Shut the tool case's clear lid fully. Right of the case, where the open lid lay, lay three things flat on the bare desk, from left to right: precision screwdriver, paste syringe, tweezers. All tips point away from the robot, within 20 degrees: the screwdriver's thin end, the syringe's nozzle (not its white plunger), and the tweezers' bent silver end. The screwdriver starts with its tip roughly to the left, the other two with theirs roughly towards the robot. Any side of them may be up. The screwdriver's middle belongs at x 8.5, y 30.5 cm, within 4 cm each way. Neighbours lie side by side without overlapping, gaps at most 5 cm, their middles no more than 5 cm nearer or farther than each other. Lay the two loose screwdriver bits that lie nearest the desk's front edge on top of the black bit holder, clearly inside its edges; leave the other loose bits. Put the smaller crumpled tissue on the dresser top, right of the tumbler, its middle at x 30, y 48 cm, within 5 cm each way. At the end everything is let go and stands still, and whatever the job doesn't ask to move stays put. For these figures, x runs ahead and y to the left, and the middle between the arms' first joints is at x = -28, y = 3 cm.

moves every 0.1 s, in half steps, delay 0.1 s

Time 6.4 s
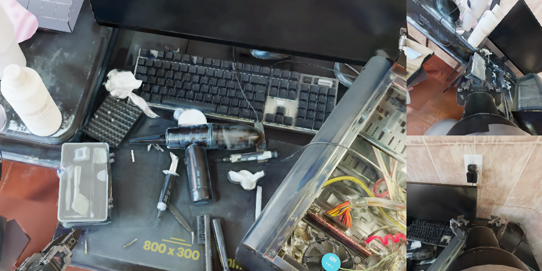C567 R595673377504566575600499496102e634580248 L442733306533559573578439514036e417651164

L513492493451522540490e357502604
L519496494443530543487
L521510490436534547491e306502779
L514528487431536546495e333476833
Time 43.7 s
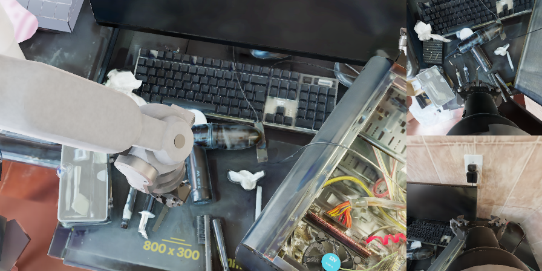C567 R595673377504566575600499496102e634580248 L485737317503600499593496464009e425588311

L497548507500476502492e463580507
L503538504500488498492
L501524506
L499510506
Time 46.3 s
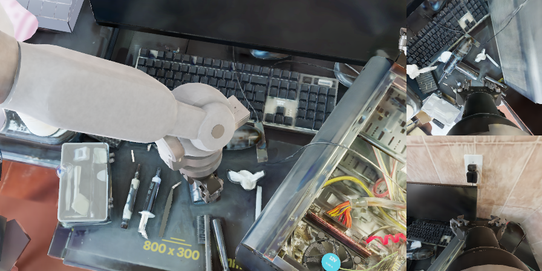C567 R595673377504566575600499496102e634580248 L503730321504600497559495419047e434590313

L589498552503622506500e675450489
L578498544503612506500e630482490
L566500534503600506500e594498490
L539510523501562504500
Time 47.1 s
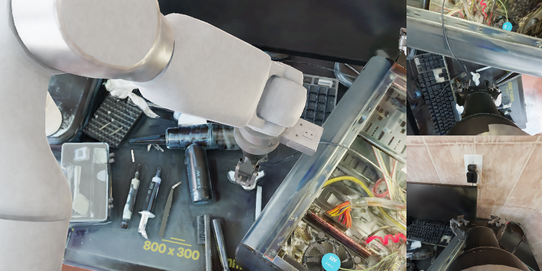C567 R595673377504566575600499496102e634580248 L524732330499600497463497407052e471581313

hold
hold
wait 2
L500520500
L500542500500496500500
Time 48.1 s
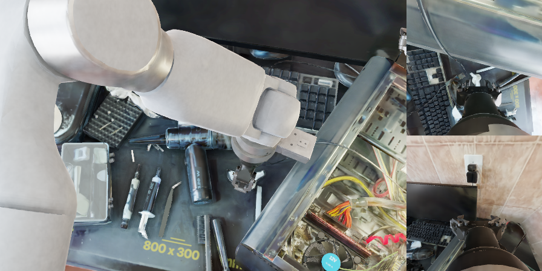C567 R595673377504566575600499496102e634580248 L524744330498600497466497406052e470592316

L505510503502500500460
L501504504502500500460
L500500502500500500460
L500500500500500500465
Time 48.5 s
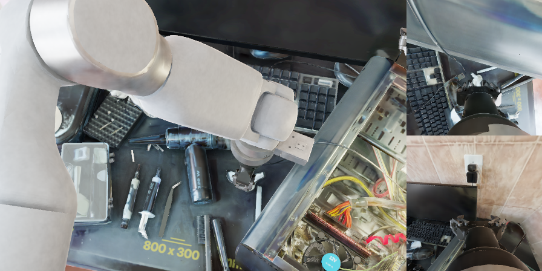C567 R595673377504566575600499496102e634580248 L524746331499600497466497406036e470595317

L500500502500500500465
L500500502500500500465
L500482500
L500462500
L500440500
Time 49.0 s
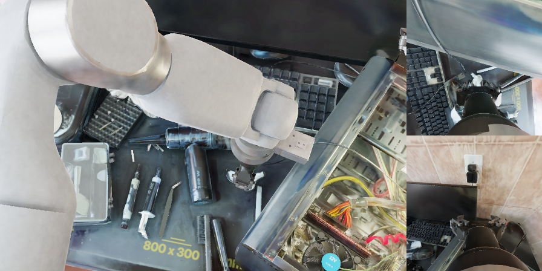C567 R595673377504566575600499496102e634580248 L524744331499600497466497406036e469593317

L500428498
L501454496e480474494
L501486496e488496500
L497502493
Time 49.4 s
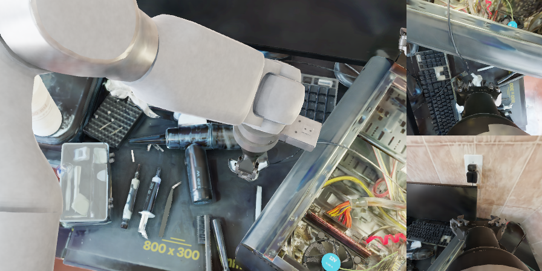C567 R595673377504566575600499496102e634580248 L524733332499600498466498406036e466586315

L499500496
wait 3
L500480498
L500460498
L477444519
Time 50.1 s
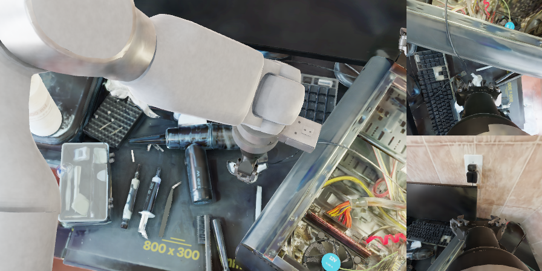C567 R595673377504566575600499496102e634580248 L524731330499600497466497406036e464584315

L451440534
L415464559
L399490568
L388502574
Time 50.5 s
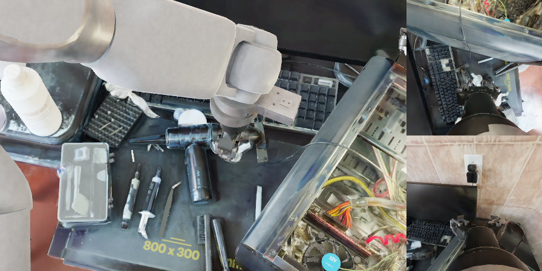C567 R595673377504566575600499496102e634580248 L513722338499600497465497406036e456577312

L393498579
L393498581e431514499
L391498582e427522500
L395500581
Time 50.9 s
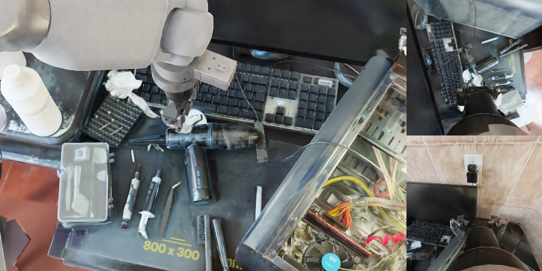C567 R595673377504566575600499496102e634580248 L490722353499600497465496406036e443578311

L396500583
L394500587
L392498588e452540503
L390498584e447546502
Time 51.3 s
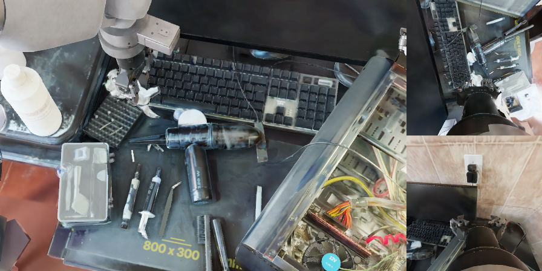C567 R595673377504566575600499496102e634580248 L469722368499600496465496406036e433583311

L391498582
L387496568
L375496558
L380508541e454542492
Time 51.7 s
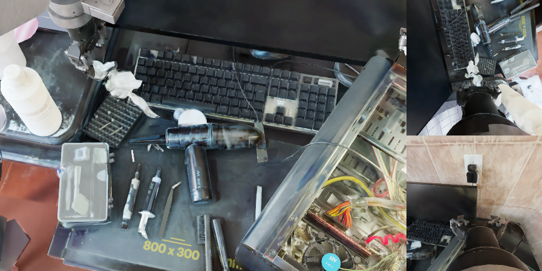C567 R595673377504566575600499496102e634580248 L447722382500600496465496406036e425591312

L392518533e456548494
L444530519
L480536512
L501530506
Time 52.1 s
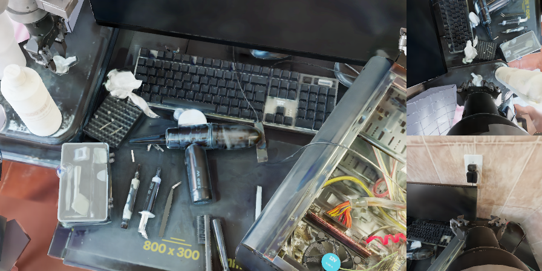C567 R595673377504566575600499496102e634580248 L430727387499600497466496406036e419599311

L501520504
L501508504
hold
hold
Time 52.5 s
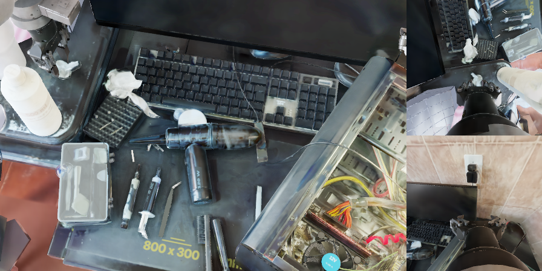C567 R595673377504566575600499496102e634580248 L430731387499600497466496406036e420601312

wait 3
L500498502500500500515
L500498502500500500515
L500500502500500500513
hold
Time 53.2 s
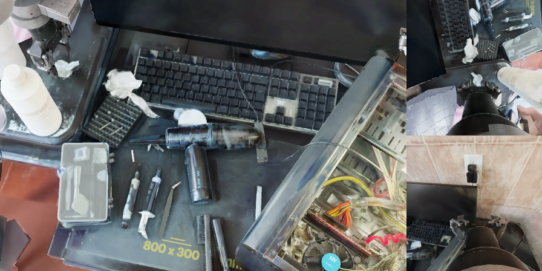C567 R595673377504566575600499496102e634580248 L430731387499600497466497406048e420601312

hold
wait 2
L500476500
L500454500
L525426491
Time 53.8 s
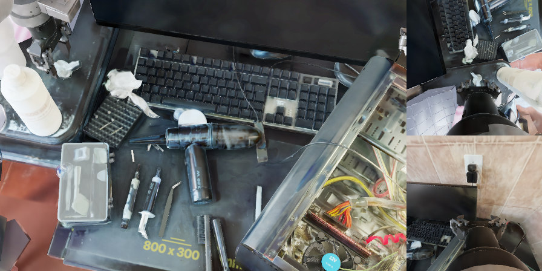C567 R595673377504566575600499496102e634580248 L431728387499600497466497406050e419600311

L550416474
L586438461e484454479
L601466452e489474486
L587486455
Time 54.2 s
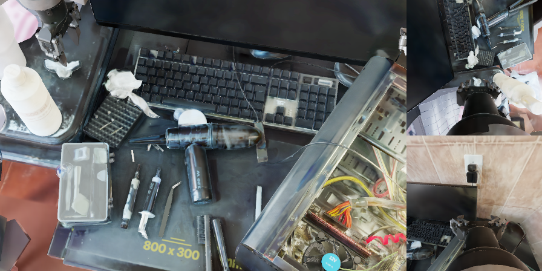C567 R595673377504566575600499496102e634580248 L442714383498600498468497405050e417590308

L560488470
L526494485
L509498496
hold
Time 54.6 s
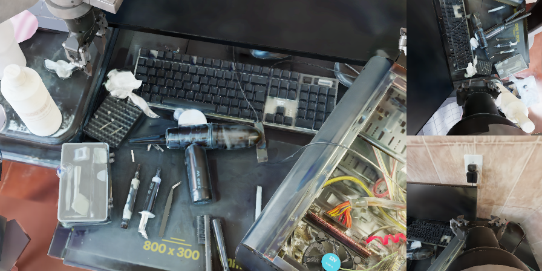C567 R595673377504566575600499496102e634580248 L452712378499600497466497406050e418588307

hold
hold
hold
hold
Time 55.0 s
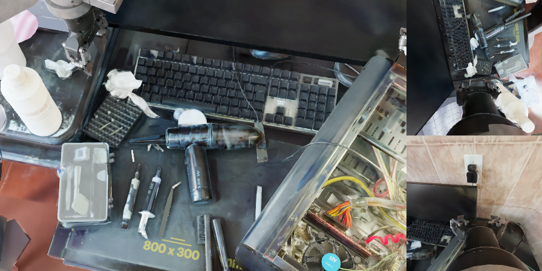C567 R595673377504566575600499496102e634580248 L452712378499600497466497406050e418588307

hold
hold
hold
hold
